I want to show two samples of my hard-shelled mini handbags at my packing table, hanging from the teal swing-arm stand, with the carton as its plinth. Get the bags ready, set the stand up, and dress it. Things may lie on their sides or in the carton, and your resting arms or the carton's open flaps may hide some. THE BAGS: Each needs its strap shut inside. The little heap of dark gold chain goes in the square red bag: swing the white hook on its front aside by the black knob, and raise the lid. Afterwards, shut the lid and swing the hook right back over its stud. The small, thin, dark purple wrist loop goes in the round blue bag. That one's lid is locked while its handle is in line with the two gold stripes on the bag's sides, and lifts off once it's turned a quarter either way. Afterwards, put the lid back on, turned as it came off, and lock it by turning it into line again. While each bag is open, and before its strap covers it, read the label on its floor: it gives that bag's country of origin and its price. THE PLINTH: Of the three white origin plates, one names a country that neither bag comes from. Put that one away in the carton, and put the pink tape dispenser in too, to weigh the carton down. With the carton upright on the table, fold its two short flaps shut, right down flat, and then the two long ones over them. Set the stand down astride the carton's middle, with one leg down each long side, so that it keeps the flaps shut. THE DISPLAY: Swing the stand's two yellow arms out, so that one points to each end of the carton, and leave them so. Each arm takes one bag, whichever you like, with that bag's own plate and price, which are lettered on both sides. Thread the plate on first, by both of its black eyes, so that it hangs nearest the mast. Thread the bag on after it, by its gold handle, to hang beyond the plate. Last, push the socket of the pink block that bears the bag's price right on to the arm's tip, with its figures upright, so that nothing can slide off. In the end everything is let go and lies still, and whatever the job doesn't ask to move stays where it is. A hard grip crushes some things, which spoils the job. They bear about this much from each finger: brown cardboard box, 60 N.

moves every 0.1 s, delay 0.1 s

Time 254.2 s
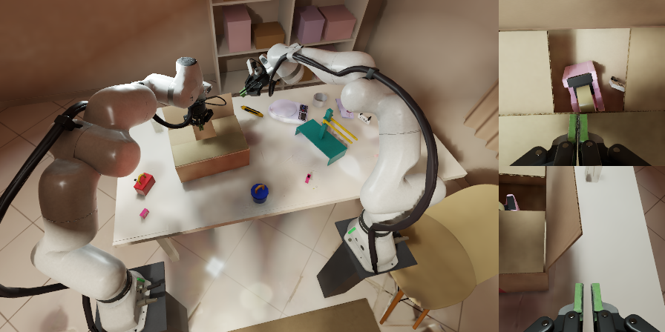C554 R492719516424565494476481595009e601642423 L446724465499600504595499532000e408625353

R540495480498495494500 L472469523
R543495481498495493500 L470471526501499502500
R544495480499495493500 L469473528
R547495479499494493500 L466471531
R540496482499495493500 L470475527
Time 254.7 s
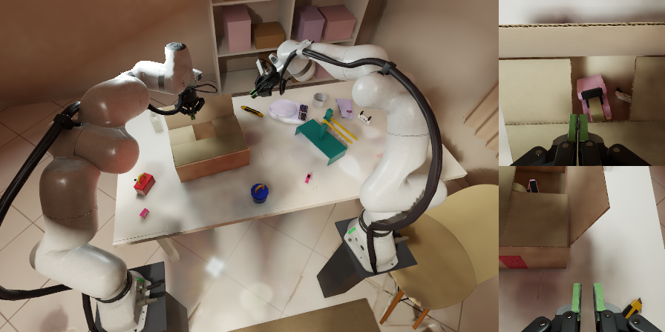C554 R506716511428568491471482594011e607633418 L437715473499600504595499533000e406627356

R542495482499495493509 L468476529
R544494481499495493509 L467477531
R548494480499494493507 L463476534502500502500
R542494483499495493500 L468479530
R543494483499495493504 L467481531
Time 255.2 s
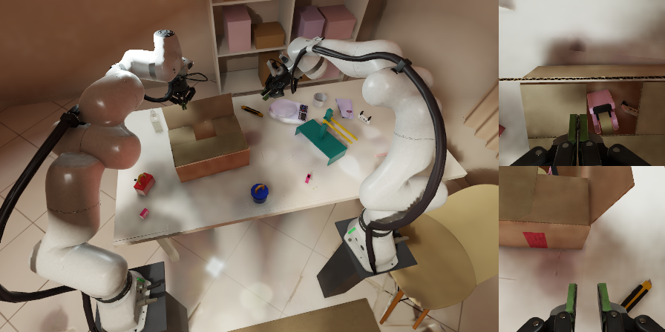C554 R519714506431572488467484593020e612626413 L427709483499600505594499533000e404633362

R544493482498495493500 L466481532
R548493480498494493500 L463481536
R540494484498495494500 L469483530
R543493484499495493505 L476493525
R545492483499495493505 L483502519502500502500
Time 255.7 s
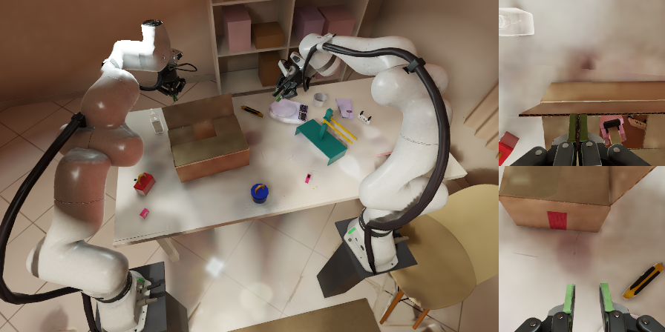C554 R533712502436575485463486592024e615621407 L417706492500600505594498533000e400643370

R549491481499494492500 L487507515502500503500
R539492485499495494500 L489503510501500503500
R541491484498495494505 L490503507502500503500
R543492483498495494505 L491503505502500503500
R549491482498494493500 L491505504502500503500
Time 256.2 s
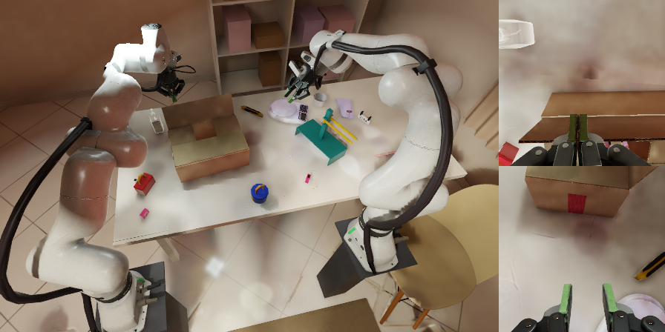C554 R546710497440578483458488590032e618616401 L415711496500600505594498533000e400650374

R539492486499495494500 L491501504502500503500
R540491485499495494505 L491504504502500502500
R542491484498495494505 L491505504503500502500
R548490482498495493500 L491508505503500502500
R539491486498496494500 L490504504503500503500
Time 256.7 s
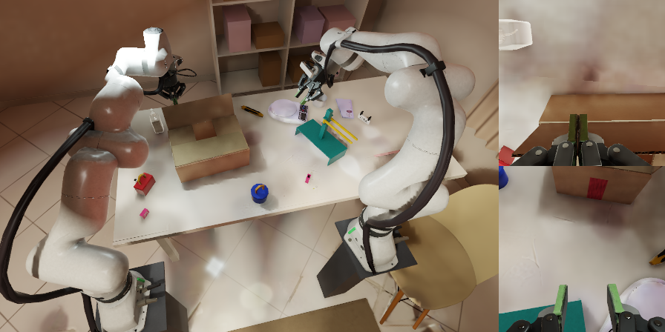C554 R560708493445581480453491588039e620613396 L415716497500600504594499533000e400651375

R541490486498496494511 L493501496502500503500
R543490485498495494511 L496497490503500503500
R549490483498494494509 L499496483502500503500
R539491487498496495500 L498491482502500503500
R541490486498496495500 L501486475502499503500
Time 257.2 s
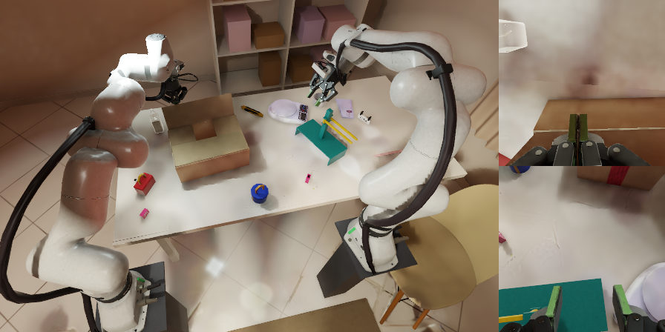C554 R574706488450583477450493586050e622611391 L416721496500600505595498532000e400650374

R543490485498495494500 L502482470502499503500
R548489483498494493500 L504481464502498503500
R539490487498496495500 L500482468502498503500
R533501486498496495500 L504483462501497503500
R529514484497496495500 L507485457502497503500
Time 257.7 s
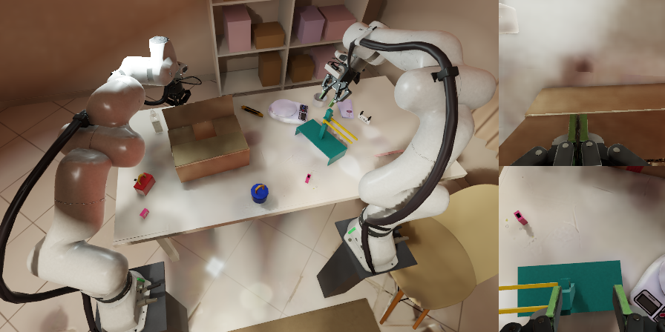C554 R587704484454585475446496584050e623609387 L421720490501600505595498530000e402641368

R523515486497496495500 L505486463502497504500
R517510491498498496500 L508490458502497504500
R512503497499499497500 L509494455502497504500
R510498501 L503494463502497504500
R509497503 L504500461502497504500
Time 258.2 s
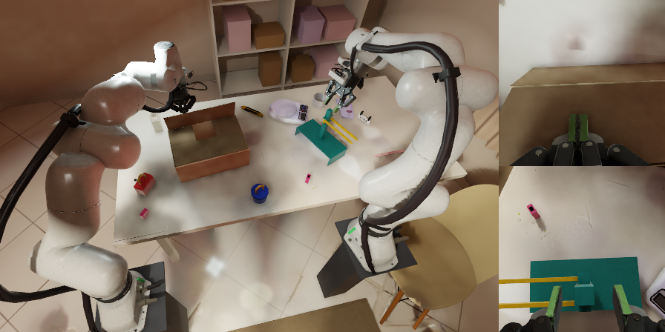C554 R591709480457585472444499583050e623609386 L429720479502600503595497531000e404632361

R509497503 L505505461502497504500
R507497503 L501504468502497504500
R504497503 L500511468502498504500
R502498503 L498514470502498503500
R500498502 L496512474502498503500
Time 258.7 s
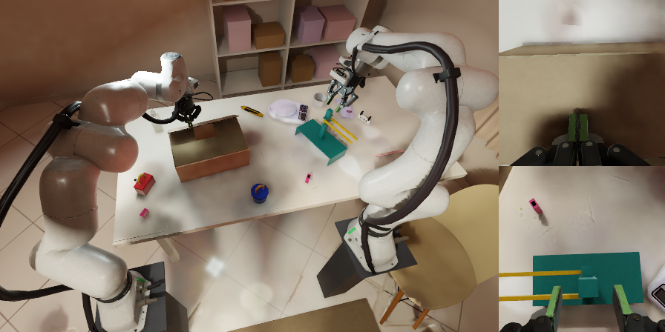C554 R594708480459587472443499582050e624609386 L435726469502600501595498531000e405627356

L494512477503498503500
L493510481503498503500
L493508484503497503500
L492505486503497503500
L492503489504498503500
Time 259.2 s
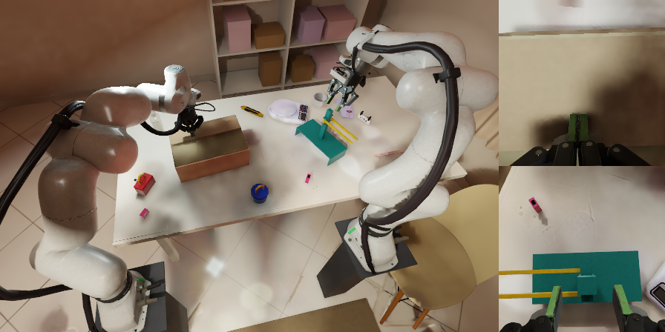C554 R594708480459587472443499582050e624609386 L436735463502600500595499531000e406626355

L492500492504498503500
R499502501 L492499494504498503500
R499502501 L492498495504498503500
R499502501 L492499495504498503500
L492502495503498503500
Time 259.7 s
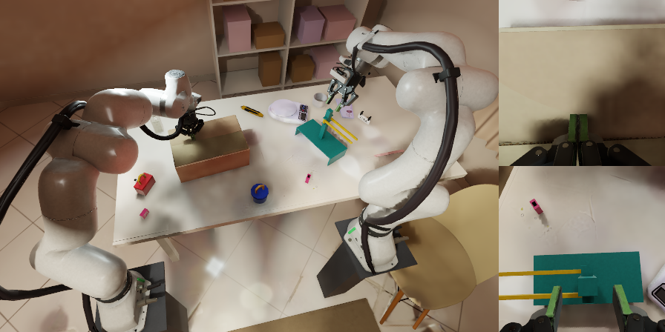C554 R594708480459587472443500582050e624609386 L436738462502600500595498532000e406626355

L492502495503498503500
L492502495503498503500
L492502495503498503500
L492502495503498503500
L492502495503498503500
L492502495503498503500
L492502495503498503500
L492502495503498503500
L492502495503498503500
L492502495503498503500
L492502495503498503500
L492502495503498503500
L492502495502498503500
L492502495502498503500
R498507498 L492502495502498503500
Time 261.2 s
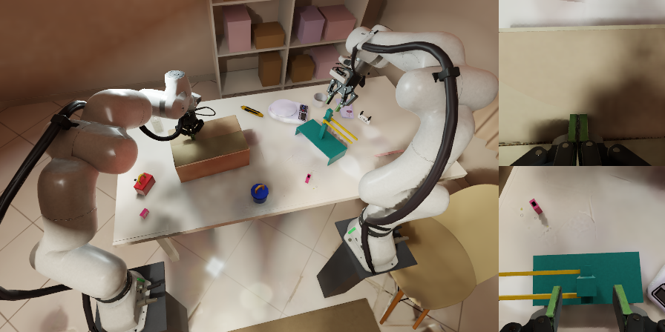C554 R593708480459587471443500582050e624609387 L436738462502600501595498532000e406626355

R497513497 L492502495502498503500
R496518496 L492502495502498503500
R496518497 L492502495502498503500
R497518499 L492502495502498503500
R497517501 L492502495502498503500
R498516501 L492502495502498503500
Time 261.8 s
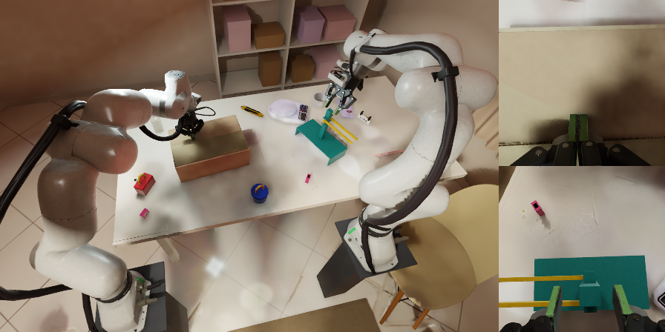C554 R592712478459586469443502582050e623609387 L436738462502600501595498532000e406626355

R497516501 L492502495502498503500
R497516501 L492502495502498503500
R497516501 L492502495502498503500
R498513502 L492502495502498503500
R498510502503500501500 L492502495502498503500
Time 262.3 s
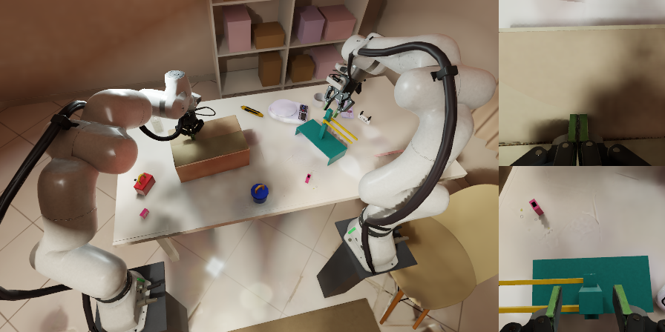C554 R592715478459586469443502582050e623610388 L436738462502600501595498532000e406626355

R499507503503500501500 L492502495502498503500
R499506503503500501500 L492502495502498503500
R499506503503500501500 L492502495502498503500
R499506503503500501500 L492502495502498503500
R498505502 L492502495502498503500
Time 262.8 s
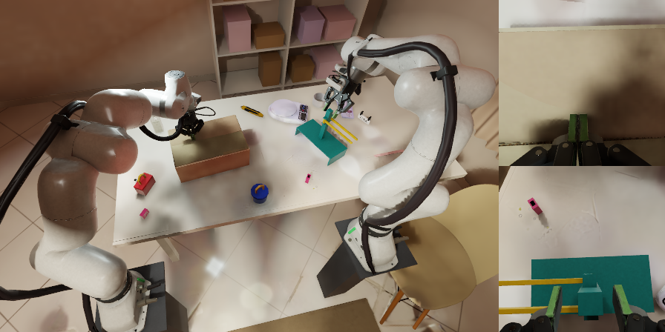C554 R592716478459586470443502582050e623610388 L436738462502600501595498532000e406626355

R498503501 L492502495502498503500
R497501500 L492502495502498503500
R497499500 L492502495502498503500
R497499500 L492502495502498503500
R498498500 L492502495502498503500
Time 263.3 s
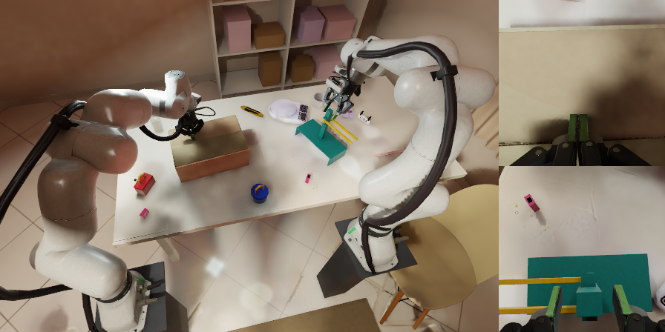C554 R592718479459587471443500582050e623610388 L436738462502600501595498532000e406626355

L492502495502498503500
L492502495502498503500
L492502495502498503500
L492502495502498503500
L492502495502498503500
R501499500500500500460 L490488491502498503500
R501499500500500500460 L487473488502498503500
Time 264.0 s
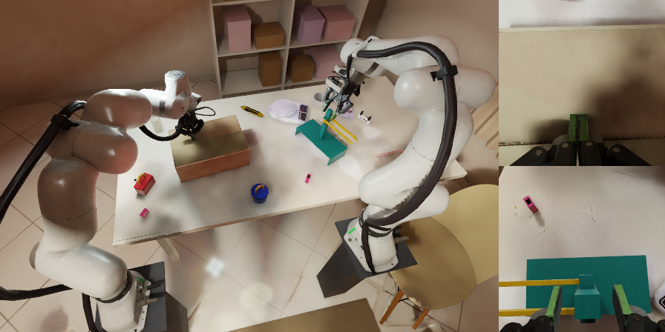C554 R591718479459586471443500582048e623610388 L436738462502600501595498532000e406625354

R501499500500500500460 L485463486502498503500
R501499500500500500463 L477455477502499503500
R501499500500500500472 L469451469501499503500
R501499500500500500477 L462452462501499504500
R501499500500500500476 L464461465501499504500
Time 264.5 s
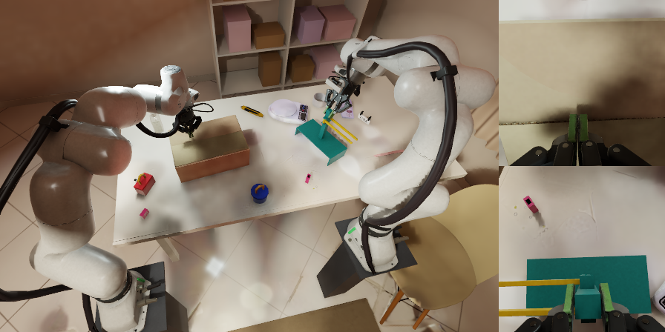C554 R591718479459586471443500582023e623610388 L434730459503600501595497532000e404621350

R501499500500500500476 L462462463501500504500
L462463462501501504500
L460461460501501503500
L464465465501501503500
L463464463501501503500
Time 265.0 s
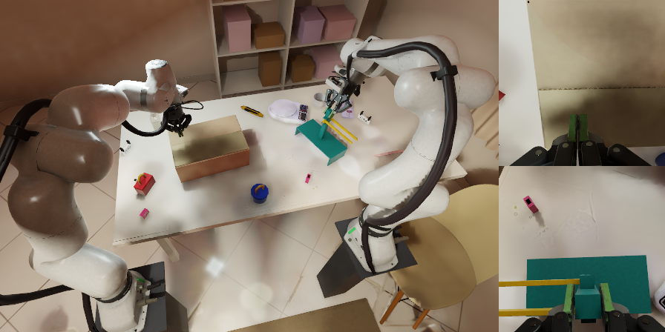C554 R591718479459586472443500582023e623610388 L426720450502600501594498534000e399614339

L463463462501502503500
L461462460501502503500
L465467465501501503500
R500480499 L459460458501501503500
R500461499 L454454451501501503500
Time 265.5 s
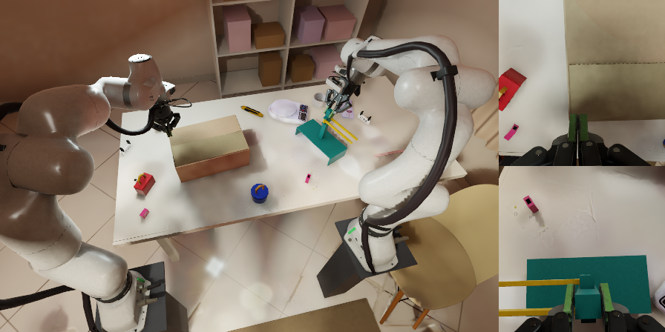C554 R591718479459586472443500582023e623610388 L418709441503600500594498533000e394608327

R496442499 L448446444501502503500
R495446498 L457456453502501503500
R492439497 L456455451502501503500
R480448494499502499490 L467470462502501503500
R468454492498503500490 L475482472501501503500
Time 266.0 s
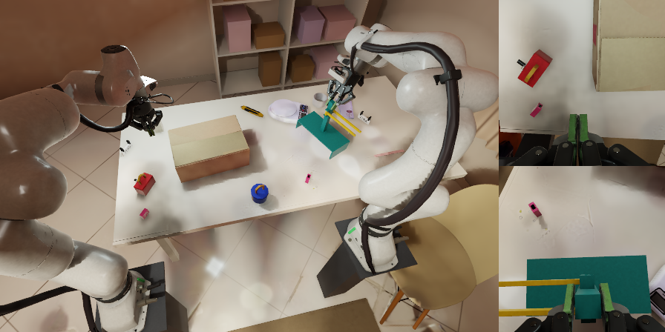C554 R591704479459587473442498582023e622608383 L406695428502600499594498533000e389604313

R458459492498504500490 L482491482501501503500
R451465490498504500490 L485496488501501503500
R449468490498504500490 L486498491501501503500
R448470490498505500490 L486497492501501503500
R461475493499504500490 L489495492
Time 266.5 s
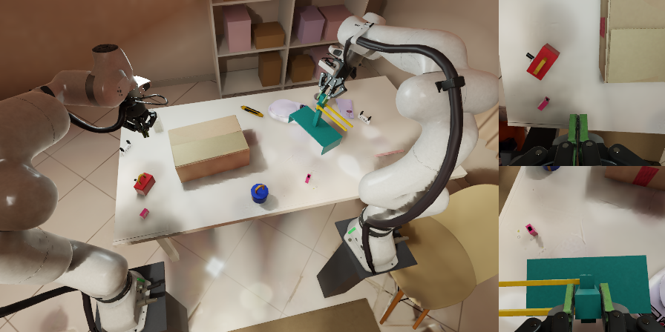C554 R577694476459587474444498583023e620606378 L403692424501600499595499532000e387604307

R461476495499505501490 L493495494
R460476496500505501490 L498496495
R454475497500506501490 L501498497
R461478499501505500490
R459477498501505500490
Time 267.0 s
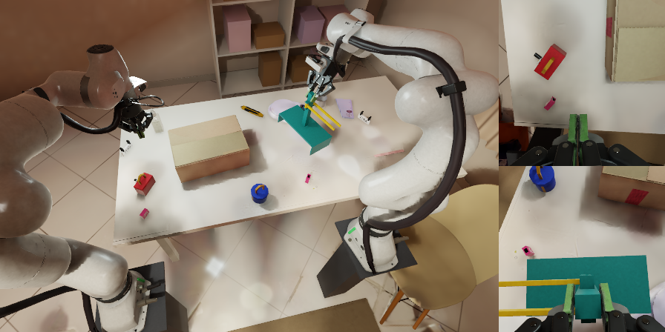C554 R563689473458587474446499584023e617606375 L401691422500600500595500532000e386604304

R457476498501506500490 L500501502
R453474498501506501490 L500501502
R460476500501505501490 L499501503
R458476499501505501490 L500501503
R457475499501506501490 L500501503
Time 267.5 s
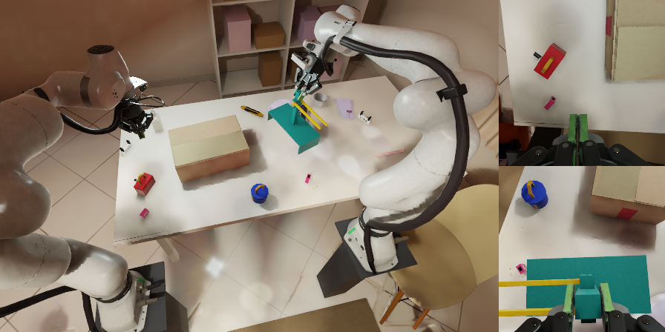C554 R550684470458587476448498585023e615606374 L401691421500600500595500531000e386604304

R452474499501506501490 L500501503
R459476500500506502490 L500501503
R457477499500505502490 L500500503
R454478500500506502490 L500499503
R449478500501506502490 L500498503
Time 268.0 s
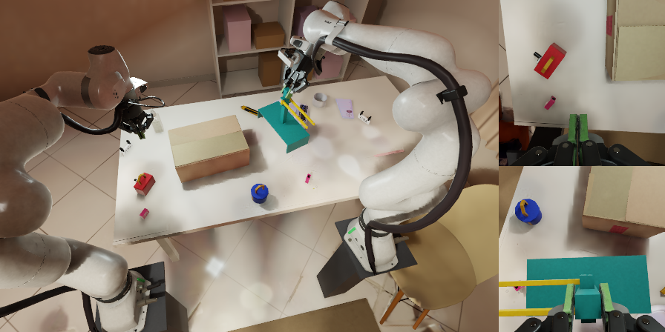C554 R537680467457588478451498587023e613606373 L401692421500600499595500531000e386604304

R456481502500505502490 L500498502
R453482501500505502490
R451484502500505502490
R446484503500506502490
R454486504500505502490
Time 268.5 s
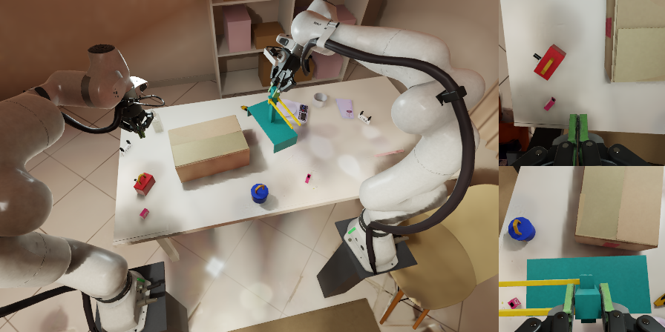C554 R523676464456588481454496589023e612606373 L401691422500600500595500531000e386604305

R453488504500505501490
R452489504500505501490
R447490504500505501490
R455490505500504501490
R453491505500504501490
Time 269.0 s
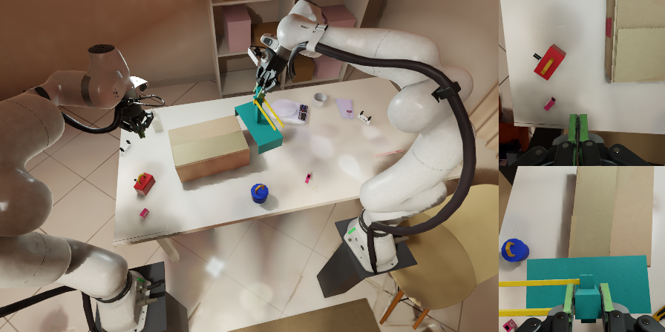C554 R508674462454587482457496590023e609607376 L401691422500600500595500531000e386604305

R451492505501505500490
R445492505501505500490
R453492505501505501490
R450492503500504501490
R449492504501505501490
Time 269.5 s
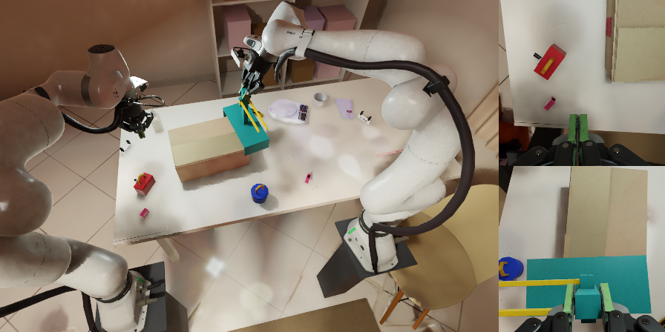C554 R494674459454587484459495591023e606609381 L401691422500600500595500532000e386604305

R444492504501505501490
R451492504501505502490
R448492503500504502490
R447492503500505502490
R442492503501505502490
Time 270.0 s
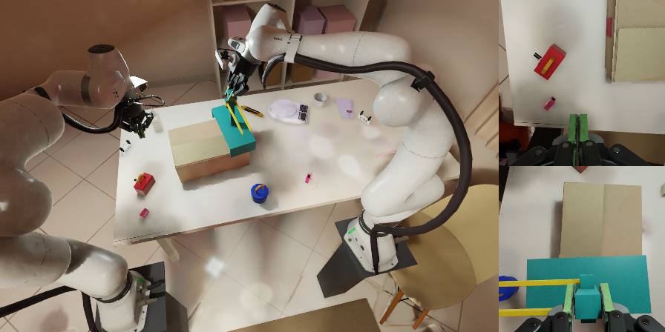C554 R480674457453587485462495592023e601612387 L401691422500600500595500532000e386604305

R450492504501505502490
R449493502501504502490
R451493503501505502490
R452493504501505502490
R454493504501505502490
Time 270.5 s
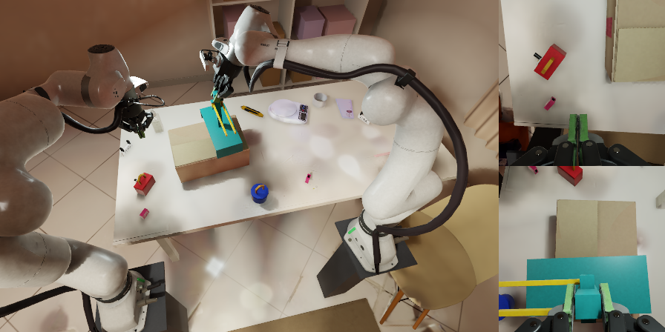C554 R467674455453587487464494593023e595617392 L401691422500600500595500532000e386604305

R459494504501504502490
R467494506501504501490
R473498507501503501490
R478501507501503501490
R481503506501503501490
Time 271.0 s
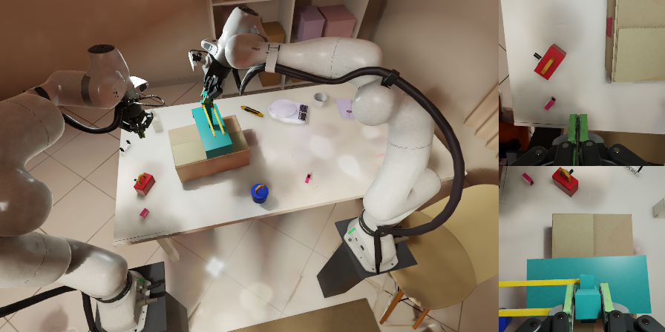C554 R458674454452587487466494594023e590621395 L401691422500600500595500532000e386604305

R482504505501503501490
R481504504502503501490
R481503504502503501490
R481502503502503501490
R483500504502503501490
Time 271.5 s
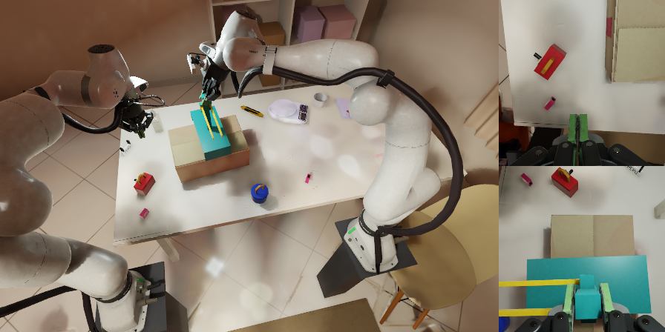C554 R456677455452586487466495594023e589622397 L401691422500600500595500532000e386604305

R485498504502503501490
R486496505502503501490
R486495505502503501490
R486495505502503501490
R486495504502503501490
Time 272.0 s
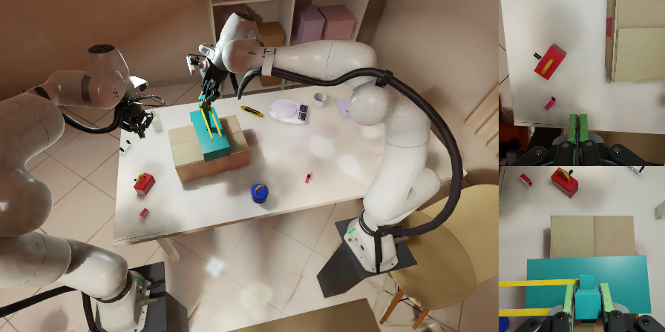C554 R456678455451586487466495594023e588623397 L401691422500600500595500532000e386604305

R488496503502503501490
R491498502
R495499502
R499500502
R502500502
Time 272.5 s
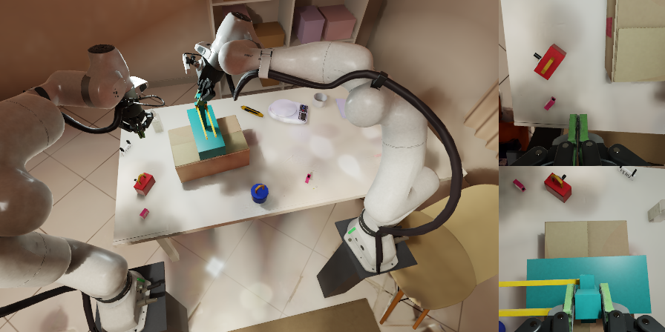C554 R452677455450586490469493595023e586624397 L401691422500600500595500532000e386604305

R502500501
R502500499
R502500499
R502500498
R502500498
R502500498
R502500498
R502500498
R500505498
R499510497500499499490
R499515497
R499518498
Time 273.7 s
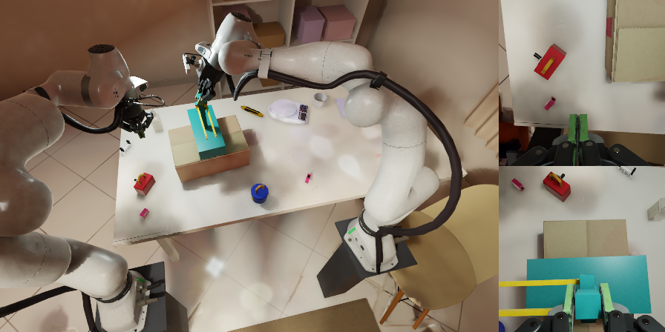C554 R452678456451586490469493595023e586624397 L401691422500600500595500532000e386604305

R498518500
R497517501
R497513504
R497510506
R496509507
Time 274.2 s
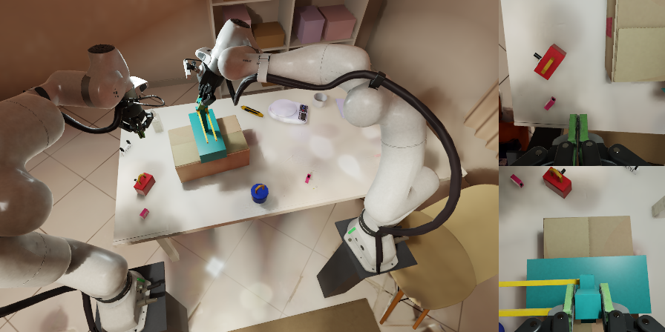C554 R452683455451587489469494595023e585625398 L401691422500600500595500532000e386604305

R496509507
R496511507500499500490
R496512507
R496515508499499500490
R495517509498498500490
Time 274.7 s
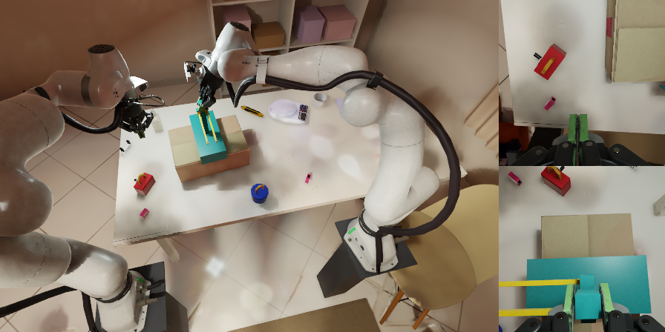C554 R452686456452587489469495595023e585626399 L401691422500600500595500532000e386604305

R495519510497498500490
R495523510497498499490
R495520508497498499490
R495516505497498499490
R495512503497498499490
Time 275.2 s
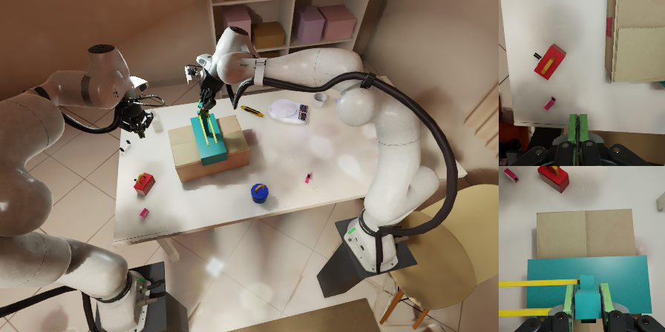C554 R451692459452587487470498595023e583629402 L401691422500600500595500532000e386604305

R496510503498498499490
R496508502498498499490
R497509501
R498510500
R498508499
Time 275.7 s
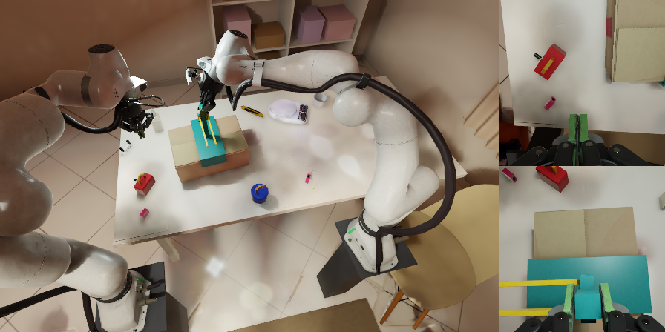C554 R451696460452587486470499595023e582631403 L401691422500600500595500532000e386604305

R498505499
R498503500
R498502500
R499502500
hold
